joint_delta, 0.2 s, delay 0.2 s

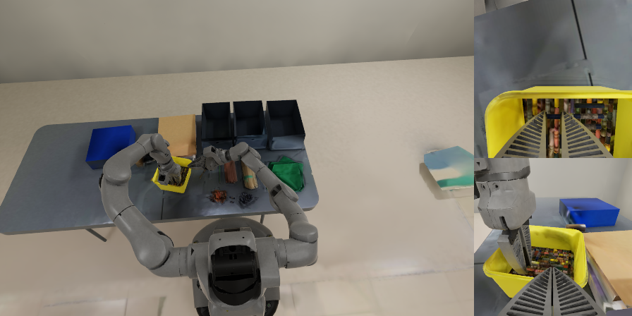R joints -24 -9 -45 -56 14 -14 57, 592 211 124, 8 89 -45, 100 -9 1, 0. L joints -39 41 135 -77 50 -58 -15, 535 298 65, 7 -1 -100, 26 97 0, 19. Camera -184 -6 1325, 56 -3 -83, -7 -100 -1

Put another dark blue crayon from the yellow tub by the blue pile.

L431507497495465436486495
